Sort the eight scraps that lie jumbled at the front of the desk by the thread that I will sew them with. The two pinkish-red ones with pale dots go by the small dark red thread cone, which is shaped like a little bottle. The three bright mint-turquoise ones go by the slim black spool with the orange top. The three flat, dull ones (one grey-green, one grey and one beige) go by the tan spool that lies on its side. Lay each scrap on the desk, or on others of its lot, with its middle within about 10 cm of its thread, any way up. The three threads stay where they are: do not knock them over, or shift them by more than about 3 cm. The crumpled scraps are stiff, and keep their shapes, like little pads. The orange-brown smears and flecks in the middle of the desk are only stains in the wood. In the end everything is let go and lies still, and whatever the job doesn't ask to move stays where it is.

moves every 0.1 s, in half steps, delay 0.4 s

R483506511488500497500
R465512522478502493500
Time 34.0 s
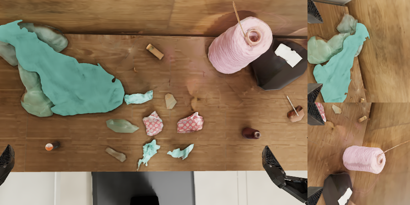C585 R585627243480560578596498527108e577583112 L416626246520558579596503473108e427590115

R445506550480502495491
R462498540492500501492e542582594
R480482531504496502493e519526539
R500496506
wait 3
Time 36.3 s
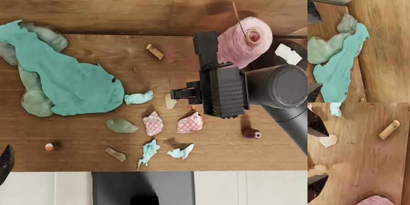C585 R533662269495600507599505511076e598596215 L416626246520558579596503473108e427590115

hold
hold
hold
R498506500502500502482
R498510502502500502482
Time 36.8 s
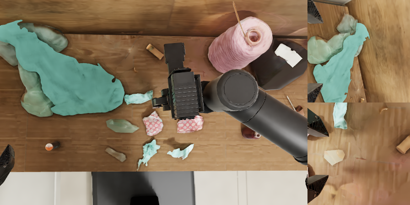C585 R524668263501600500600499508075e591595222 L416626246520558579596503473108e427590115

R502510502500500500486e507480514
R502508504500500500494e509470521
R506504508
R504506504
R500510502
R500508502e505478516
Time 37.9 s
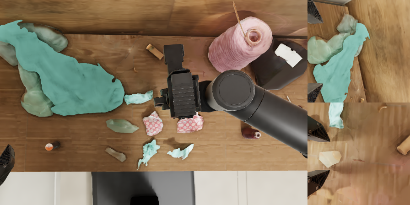C585 R524673264500600501600500508057e592590226 L416626246520558579596503473108e427590115

R500512498e501484512
R504508502
R502510502
R500510502
R500510498
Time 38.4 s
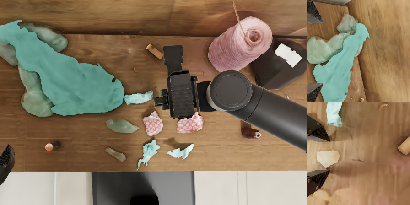C585 R523675264500600501600500508057e593588227 L416626246520558579596503473108e427590115

R500510498
R500512498e501490508
R500512498e499488510
R500500500
R500500500
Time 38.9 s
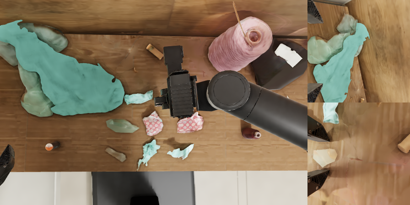C585 R524677265500600501600500508057e592587228 L416626246520558579596503473108e427590115

hold
hold
hold
hold
R502498498500500500486
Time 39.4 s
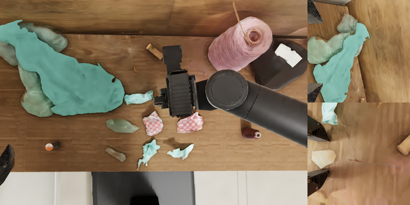C585 R523677265500600501600500508058e592585230 L416626246520558579596503473108e427590115

R502496498500500500486
R502496500500500500480
R502498500500500500486
R502500500500500500460
R502500498500500500462
R502484498500500500466e508482507
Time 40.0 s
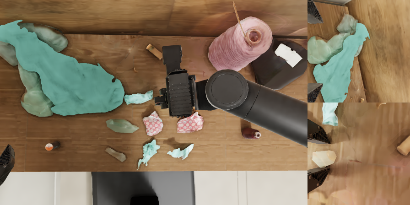C585 R523677265500600501600500508044e592585230 L416626246520558579596503473108e427590115

R502468498500500500466e513474509
R498442504502498500466
R498428504
R494452506
R494480506
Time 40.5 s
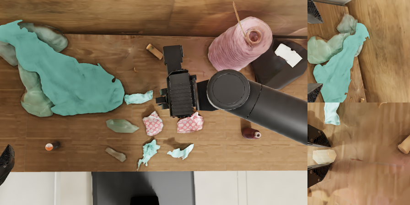C585 R523674265500600501600500508035e593583230 L416626246520558579596503473108e427590115

R496494500
R496496500
R498496502
R498496502
R498496500
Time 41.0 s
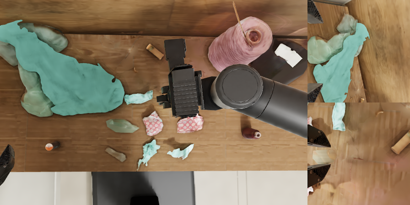C585 R523666265501600501600499509035e595579231 L416626246520558579596503473108e427590115

R496496500
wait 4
R499490520508490497490
R499480540514480495490
R497486580526466494490
R497498612534456492490
R501524604530462492490
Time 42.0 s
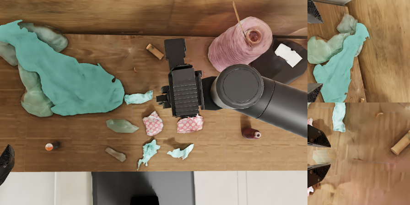C585 R523665266500600502599499510035e594579232 L416626246520558579596503473108e427590115

R499544584524470496490
R505556540512482497490
R505556508502494496490
R504540494498500498516
R504518496500500500516
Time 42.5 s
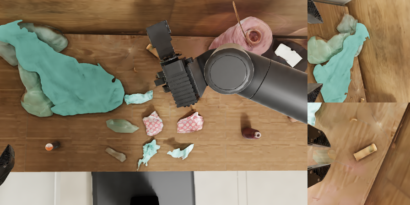C585 R521667290499596529591489541035e588575237 L416626246520558579596503473108e427590115

R504506500500500500514
R504506498500500498506
R502504496
R502504496
R502504498
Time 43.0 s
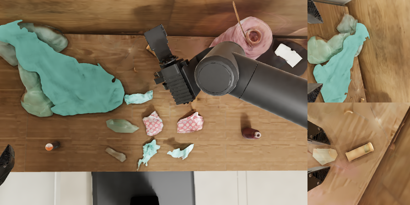C585 R522673291499595530590487543049e586578238 L416626246520558579596503473108e427590115

hold
hold
hold
hold
R500476500
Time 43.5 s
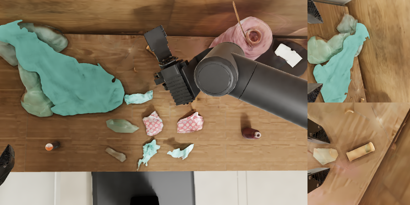C585 R522674291500595530589487543050e586577238 L416626246520558579596503473108e427590115

R498452500
R479444481496484502506
R461452460492468501506
R444464435488454499513
R431474420484444497510
R428486412484440495516e447498521
R428492414488440493512e437504520
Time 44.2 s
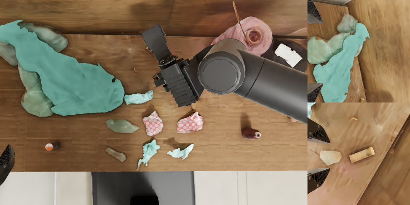C585 R519666286497597526584488552054e585574239 L416626246520558579596503473108e427590115

R422500407486442493516
R422504407487442491511
R426516411489444489508
R428526408491446489500
R445532427494464492500e414490505
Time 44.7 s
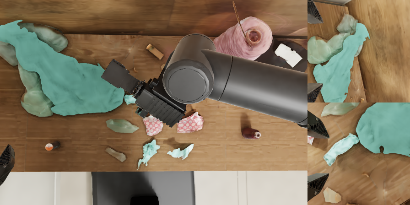C585 R501663263493599508546496588074e572572244 L416626246520558579596503473108e427590115

R463536448496480494500e440488502
R489520489502490496500
R496504496
hold
hold
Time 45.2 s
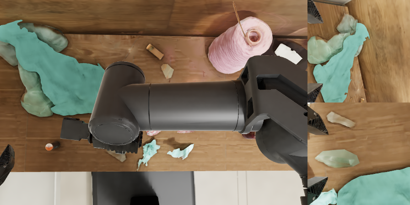C585 R486669244499600499512501599082e553572246 L416626246520558579596503473108e427590115

hold
R501508508502500500480
R501518516502500500480
R501526512500500500484
R500526504500500500494
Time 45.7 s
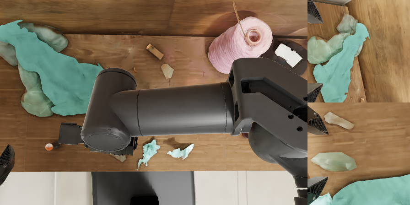C585 R485671243500600499509501600082e549572246 L416626246520558579596503473108e427590115

R500520498e492494501
R500514498e492490503
R502504504500500498486
R502502502500500498486
R500500502502500500480
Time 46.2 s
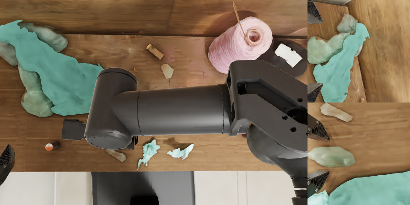C585 R485676245499600500509500600062e549573246 L416626246520558579596503473108e427590115

R502500500500500500487
R502500496498500500460
R500498498500500500460
R500482500500500500461
R500468500500500500463
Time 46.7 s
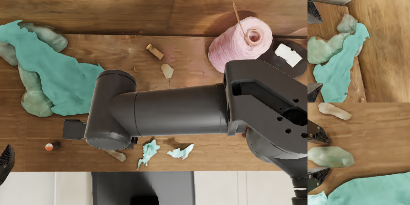C585 R485677245500600500509500600042e548572246 L416626246520558579596503473108e427590115

R498444504502500500463
R498430502500500500464
R496454506
R499484508e502480506
Re500490502
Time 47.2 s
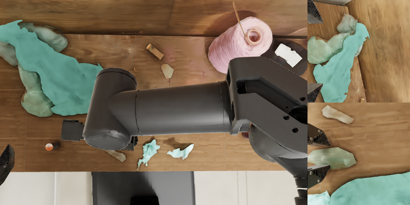C585 R486671245501600500509500600038e549569247 L416626246520558579596503473108e427590115

hold
hold
hold
R505492522504494500490
R511484547506490500490
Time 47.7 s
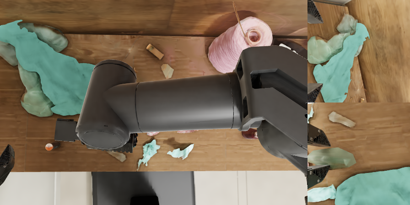C585 R486665246500600500509500600038e549564248 L416626246520558579596503473108e427590115

R520482589508488499490
R525486615510484499490
R532492626512484497490e513448509
R534498626512484497490
R538508630512486497490
R540516632512486497490
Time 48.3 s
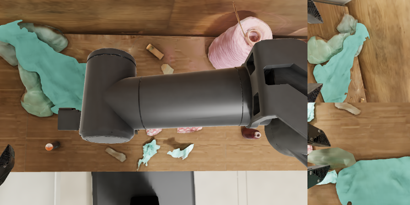C585 R488663257500600503501497600038e551561249 L416626246520558579596503473108e427590115

R535530606510488497490e508522497
R527540580508492497490e508542495
R512552531
R506550508
R500532498500500500516
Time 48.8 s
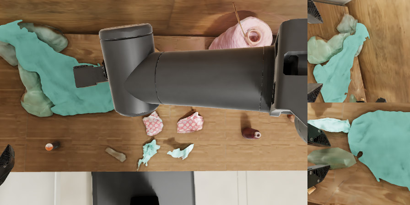C585 R495665289500599513485487598038e552553250 L416626246520558579596503473108e427590115

R502514500500500500516e508524495
R502502504502500500514e510518497
R500504498500500500506
hold
hold
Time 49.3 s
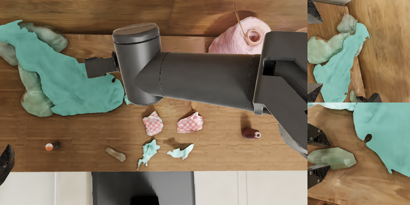C585 R497674296500599515483485597042e552561249 L416626246520558579596503473108e427590115

hold
hold
R502476500
R502452500500502502500
R499446480495504516500
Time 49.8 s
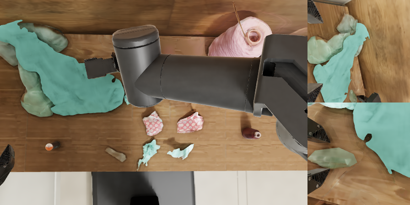C585 R497674296500599515482485597052e555562249 L416626246520558579596503473108e427590115

R500454462490506527500
R504468438485508541511e633520478
R499474420481510551511e656542456
R506490405479512555514
R506496403481512555509
R509504415487510543505
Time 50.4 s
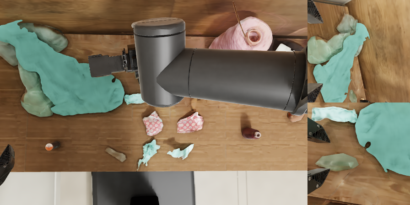C585 R497663289483598510489488599054e570560247 L416626246520558579596503473108e427590115

R509510427490508531500
R501506456495502514500
R503504484
R498498498
hold
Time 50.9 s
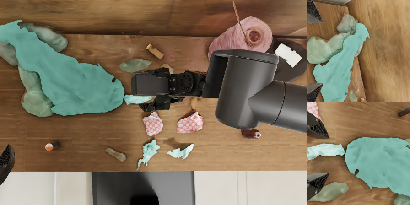C585 R498662268444583501500499600068e599568234 L416626246520558579596503473108e427590115

hold
R496512502
R496526504
R498540502
R502544500
R502540498
R502536496
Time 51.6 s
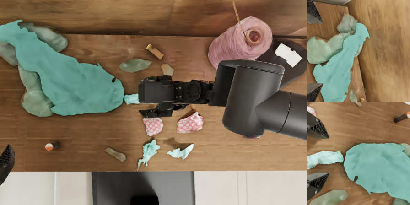C585 R498664268443582501500499600068e601571231 L416626246520558579596503473108e427590115

R500526496
R500518496
R500510498500500500460
R500508498500500500460
R500504500500500500460
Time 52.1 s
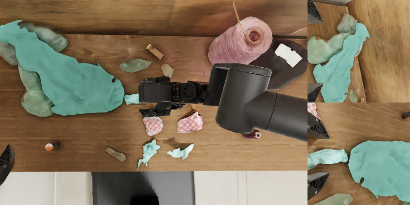C585 R498673268443582500500500600068e599574231 L416626246520558579596503473108e427590115

R500502500500500500460
R500484500500500500471
R500468500500500500482
R500444502500502502483e520486493
R500428502500502502483e521482491
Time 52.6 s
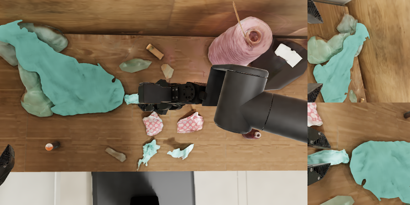C585 R498674268443582500500500600025e599575231 L416626246520558579596503473108e427590115

R496452500
R496482502
hold
hold
R481496479
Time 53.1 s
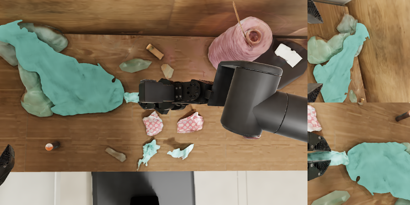C585 R498663268443582501501500600018e601572230 L416626246520558579596503473108e427590115

R459494459498500502490
R423490425499496508490
R408494408499498508490
R397498392499496508490
R395500394498496506490e442570498
R397502392496498506490e433578490
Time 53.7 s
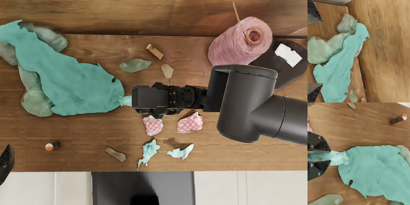C585 R491662261442581502502499600018e598575231 L416626246520558579596503473108e427590115

R393502391497498508490
R395508390497498508490
R397512392497498508490
R414526407496498504490
R429536418498498504490e435560460
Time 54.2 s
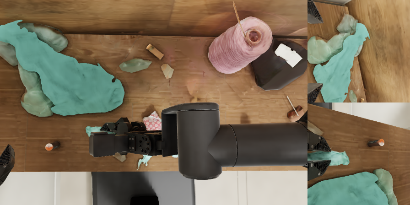C585 R466662237438578501501499600018e584589230 L416626246520558579596503473108e427590115

R461546454e466544462
R488552475
R502536496498500498516
R502514496498500498516
R498502498500500500514
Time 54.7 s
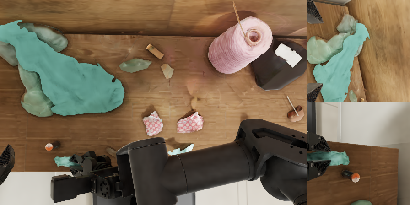C585 R446668217434575500500499600018e569602225 L416626246520558579596503473108e427590115

R498502498500500500506
hold
hold
hold
hold
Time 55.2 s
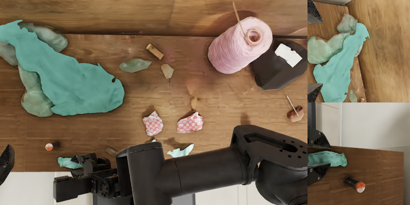C585 R446673217434575500500500600032e568604223 L416626246520558579596503473108e427590115

hold
R500478500
R500456502
R504438504500498500500
R510434507500494496500
R541450511503482484508
R567466518504470476508e501446552
R588478522508464469514e504426562
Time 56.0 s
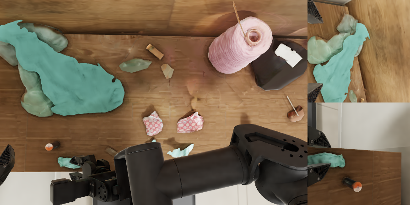C585 R447667216435576499499501600032e567602225 L416626246520558579596503473108e427590115

R598486528512462465510
R606494525516458463515
R610498527518456465511
R614504527522456465515
R616510529524458466510
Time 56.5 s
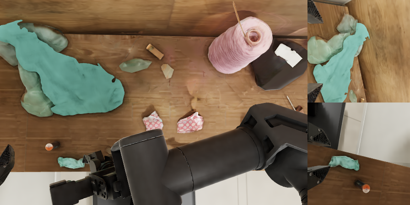C585 R465660217456589486474502596045e567588236 L416626246520558579596503473108e427590115

R618520525524458468506
R618528523524460470500
R591532514515474479500
R561532508507486490500
R530518504504494496500
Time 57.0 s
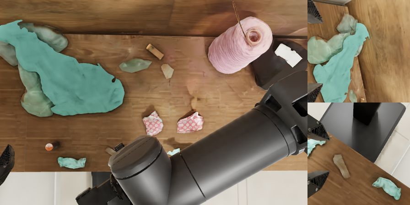C585 R490662222487599491443500582062e566567247 L416626246520558579596503473108e427590115

R514504499
hold
hold
hold
R503512508500500498505
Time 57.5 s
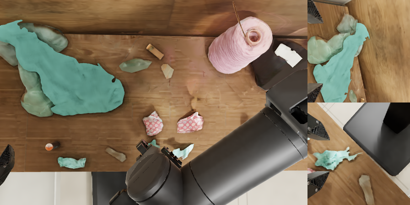C585 R506668225499600500430500571063e565558249 L416626246520558579596503473108e427590115

R505526516500500498505
R505532514
R504534506
R500526500e504528494
R500518498e508526494
R502510496500502500460
R500506500500502500460
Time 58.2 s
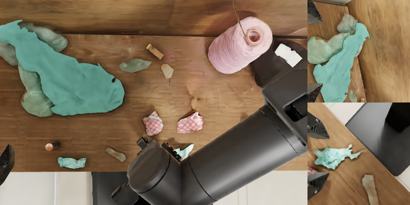C585 R507674227500600500430500571067e565559249 L416626246520558579596503473108e427590115

R498500502500502500460
R498498502500500500460
R500482500500500500472
R500468500500500500476e514492499
R498446500500500500476e518480501
